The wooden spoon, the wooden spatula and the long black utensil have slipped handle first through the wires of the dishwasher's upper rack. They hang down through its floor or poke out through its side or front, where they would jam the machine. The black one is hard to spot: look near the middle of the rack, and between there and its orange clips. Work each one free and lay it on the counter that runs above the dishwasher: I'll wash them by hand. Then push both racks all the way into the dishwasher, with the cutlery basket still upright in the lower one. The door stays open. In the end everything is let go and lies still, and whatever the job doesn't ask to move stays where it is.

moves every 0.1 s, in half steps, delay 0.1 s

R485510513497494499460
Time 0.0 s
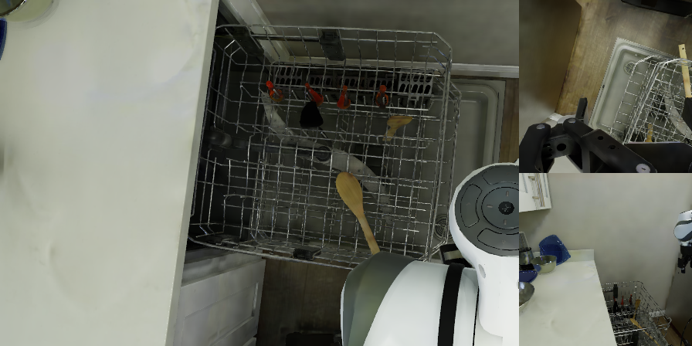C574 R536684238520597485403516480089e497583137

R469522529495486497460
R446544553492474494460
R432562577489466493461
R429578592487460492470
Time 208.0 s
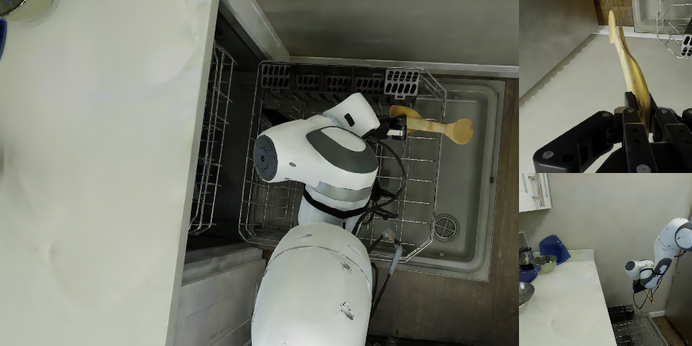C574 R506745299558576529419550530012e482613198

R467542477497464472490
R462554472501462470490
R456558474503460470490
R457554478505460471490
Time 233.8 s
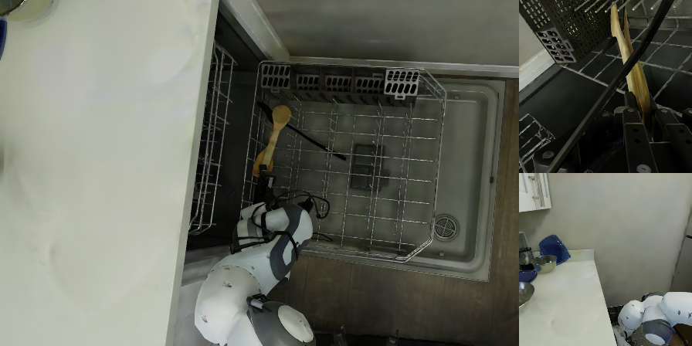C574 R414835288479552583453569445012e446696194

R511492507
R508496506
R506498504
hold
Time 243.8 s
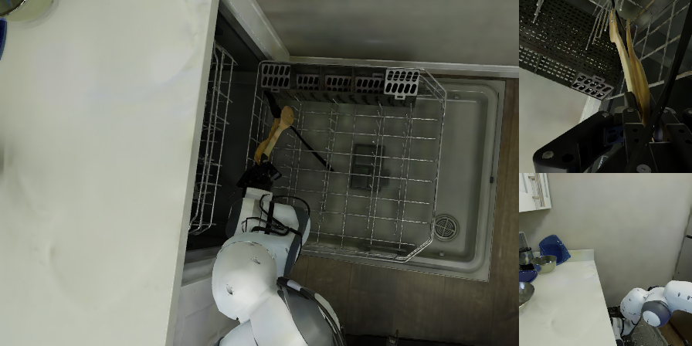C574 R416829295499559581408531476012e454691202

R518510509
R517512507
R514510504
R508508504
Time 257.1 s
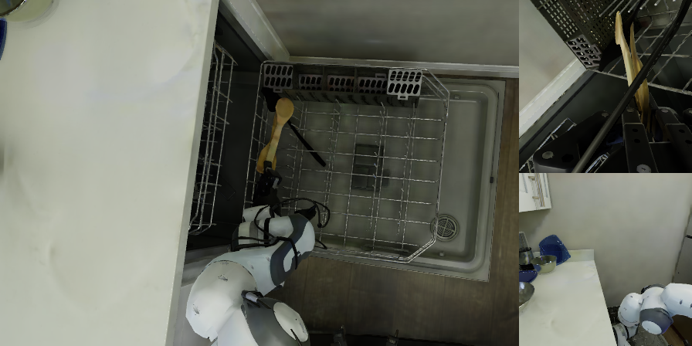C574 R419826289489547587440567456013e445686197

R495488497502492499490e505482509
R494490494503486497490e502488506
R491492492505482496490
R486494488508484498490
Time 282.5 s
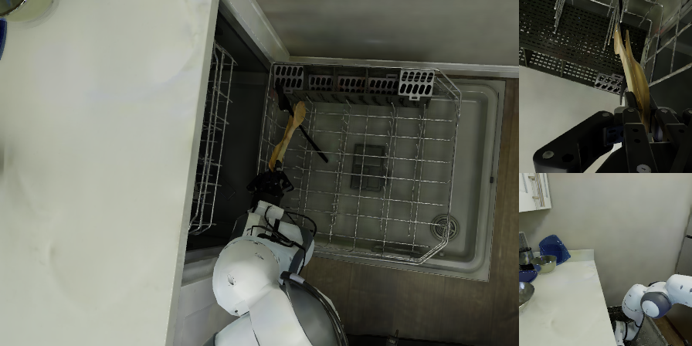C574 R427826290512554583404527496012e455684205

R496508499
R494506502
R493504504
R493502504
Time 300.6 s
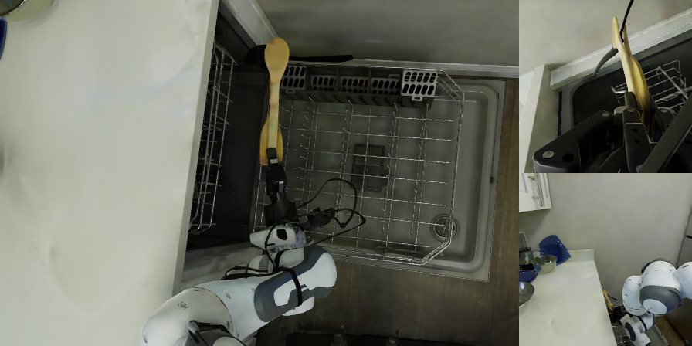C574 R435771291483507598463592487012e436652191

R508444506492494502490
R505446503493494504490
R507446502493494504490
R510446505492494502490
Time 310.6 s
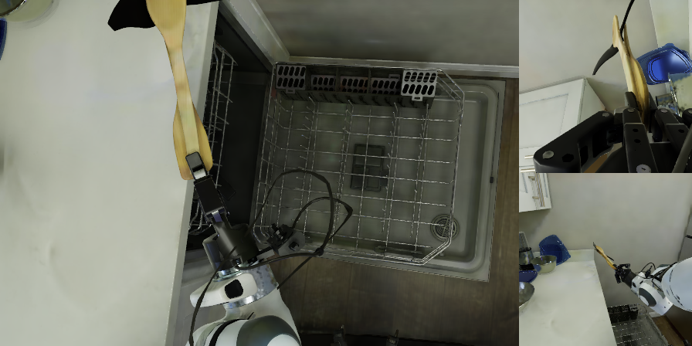C574 R426673275466479592465593509012e434613122

R448480481
R445482480
R445482478497500499490
R445484478e499522452
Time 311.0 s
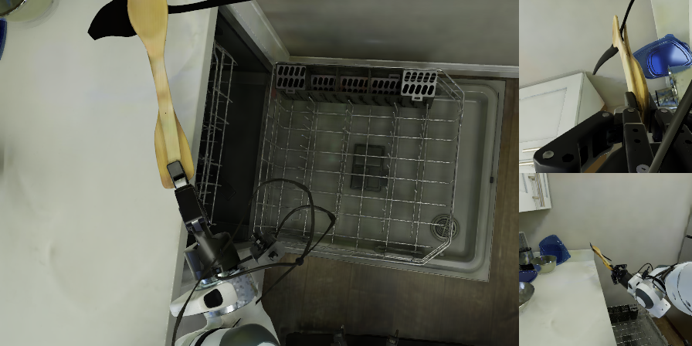C574 R420672272466479592465593509012e435613118

R445484478e497524453
R443486479
R442486477
R440486477
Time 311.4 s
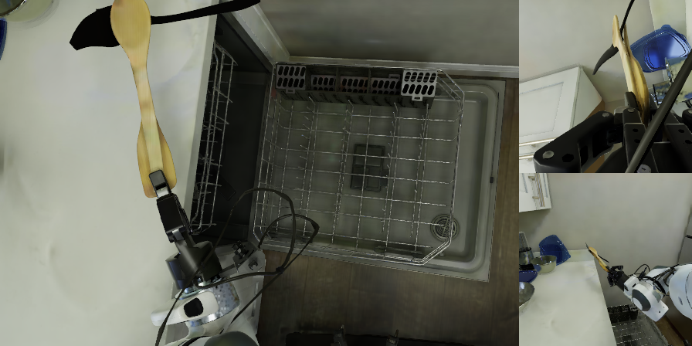C574 R413671268466480592465593507012e437613114

R439486475
R438488476
R438490476
R436490477
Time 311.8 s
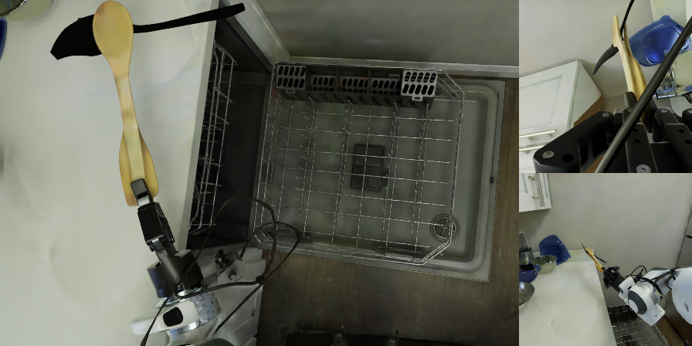C574 R406670265466480592465593507012e438613111

R436492477
R432494478499498498490
R432496478
R431498480
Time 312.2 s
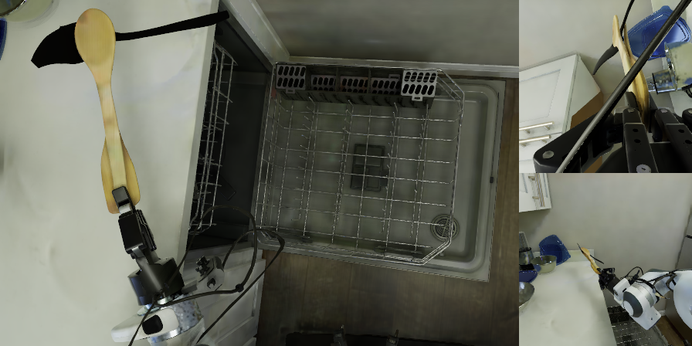C574 R398669262467480592464593507012e438614109

R429498483497498499490
R428500485e487522487
R427500488497498497490
R426500492
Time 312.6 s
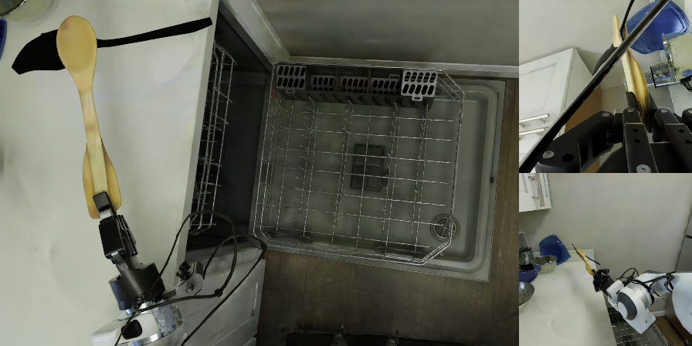C574 R391669260466480592464593507012e438614108

R427502494
R428504498495500497490
R427506501495500497490
R427508501494498496490
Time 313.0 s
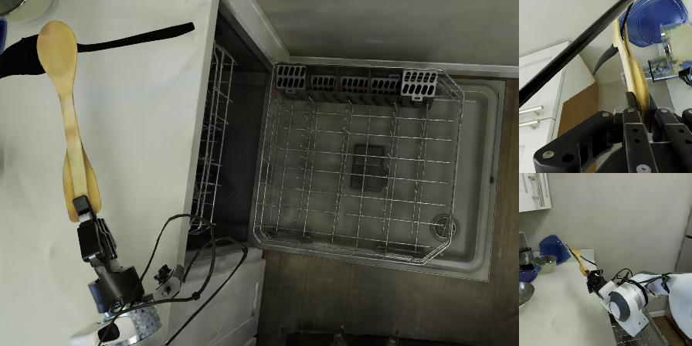C574 R382668259466482592465593506012e437615109

R425508501496498495490
R425512501496498495490
R424516499494498494490
R428528498493498492490
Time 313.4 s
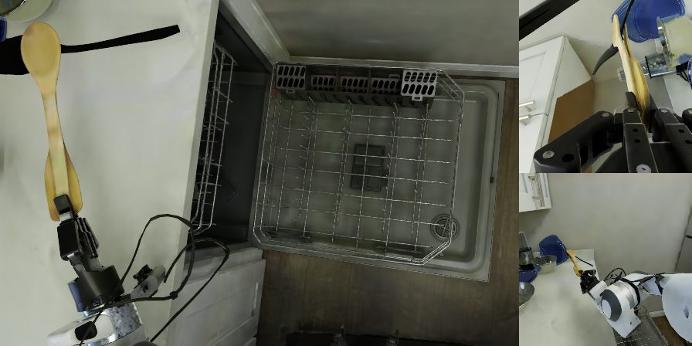C574 R375668260467483593466594505012e436615111

R430536497492498488490
R441544498491496486490
R447550498491496484490
R459554496489496485490
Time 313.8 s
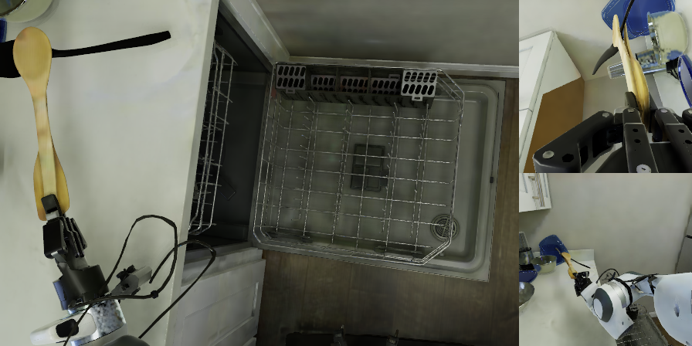C574 R368670260466488593469595501012e434616113

R465556497489496485490
R471556495491496484490
R473552496491496486490
R475548495491496486490e483520506
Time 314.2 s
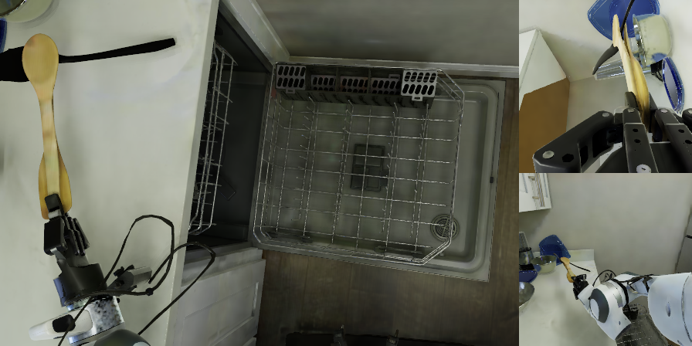C574 R366676261465494594475597497012e433617115

R477540495494496489490
R479538492494496489490
R479538492492496490490
R479542492492496488490
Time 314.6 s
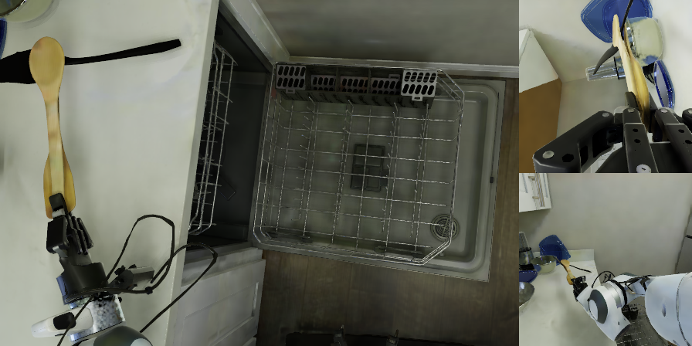C574 R365679261465496594478598496012e432618116

R479542494492496488490
R481536494492496490490
R481532494496496493490
R481528494496496493490
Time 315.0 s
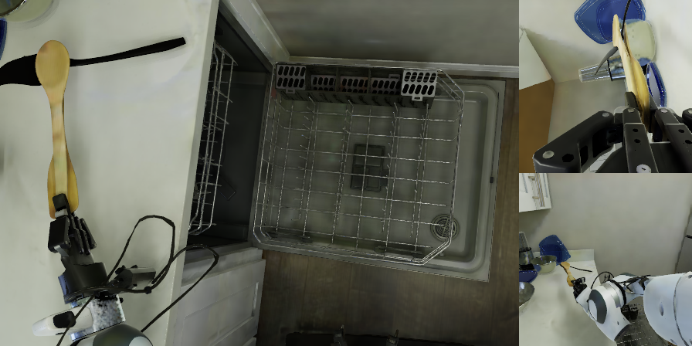C574 R365681261466499594481598494012e432618116

R480526492496496495490
R480526492496496495490
R480524492496496495490
R484520495496496495490
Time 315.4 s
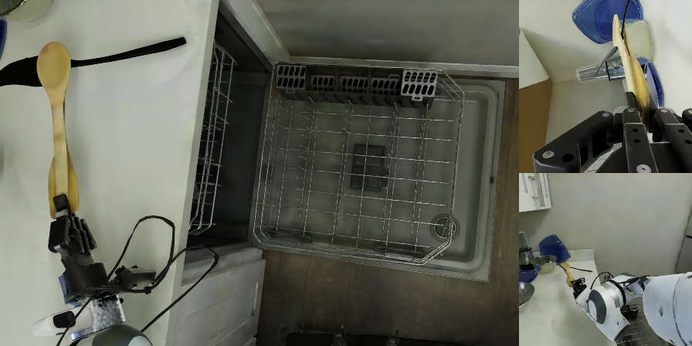C574 R365682261465500594482598493012e431618116

R489514497
R494508500
hold
hold
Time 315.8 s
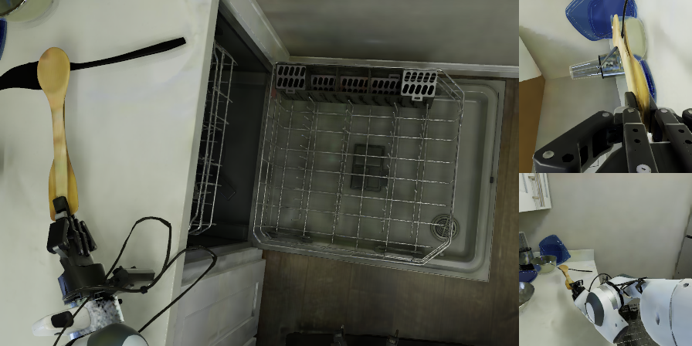C574 R363684260464502593485598492012e430620116

hold
hold
hold
hold
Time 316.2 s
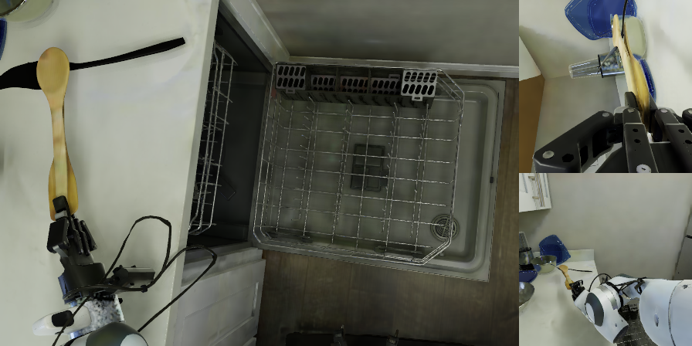C574 R363685260464502593485598492012e430621116

R500504500499500498490
R501512502498500494490
R501520502496498489490
R499526503496498487490
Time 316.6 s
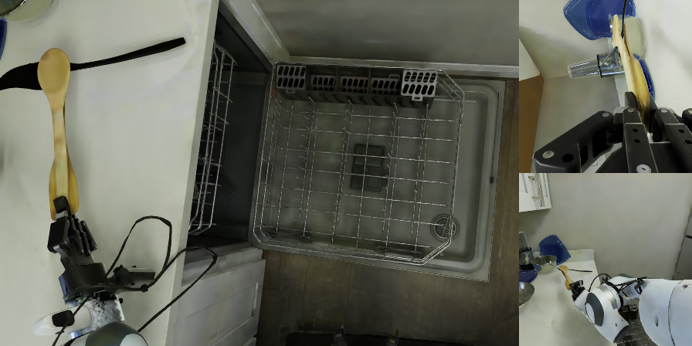C574 R363685260463503593485598491012e430621116

R497530503495498485490
R497530503495498485490
R495530504495498485490
R495530504496498482490
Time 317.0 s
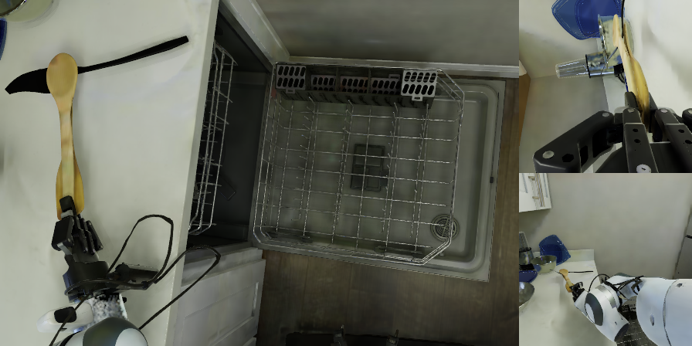C574 R363689260463507592490599488012e429621117

R495528504496498482490
R495526504497498484490
R495522504498498486490
R496520501498498486490
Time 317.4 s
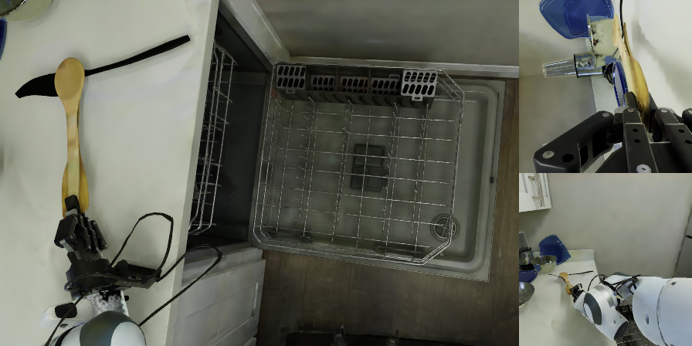C574 R362693261462513592496599484012e428622119

R496520501499498485490
R496520501499498485490
R496516501500498487490
R496510501501498489490
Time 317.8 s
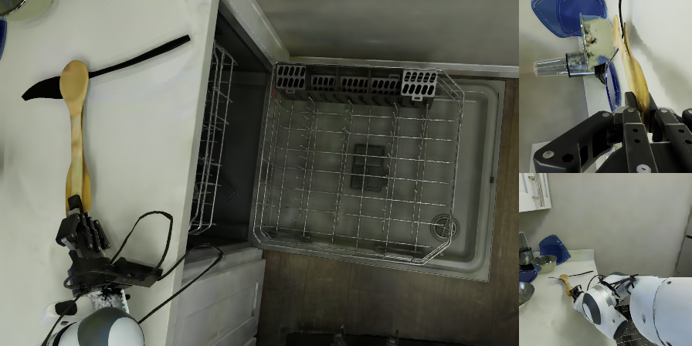C574 R362696261462516591500598483012e428622121

R498506501501500491490
R498504501502500493490
R498504501502500493490
hold
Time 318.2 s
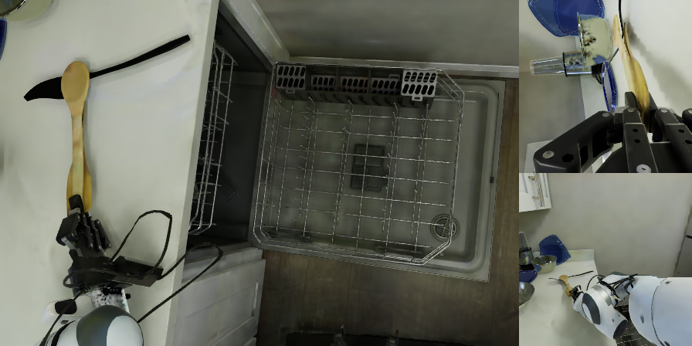C574 R362697261462517591502598482012e427622121

hold
hold
hold
hold
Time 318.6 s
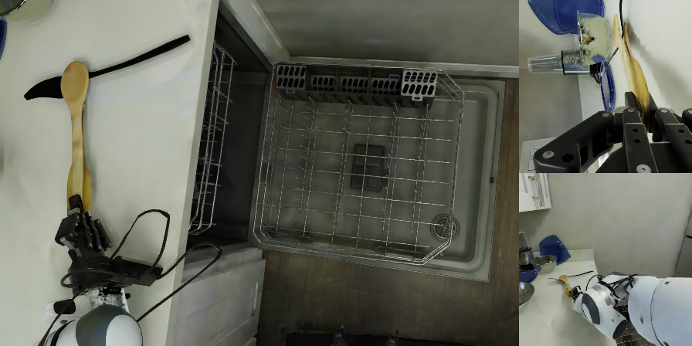C574 R362697261462517591505598483012e427623121

hold
hold
hold
hold
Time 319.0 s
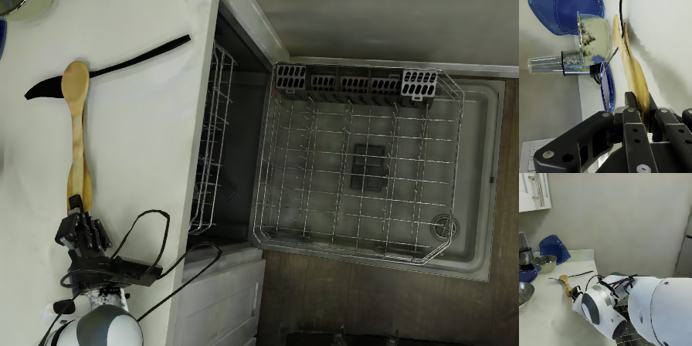C574 R362697261462517591504598483012e427623121

R500500500499500503540
R500500500501500502540
R500500500501500502540
R502500499500500500533
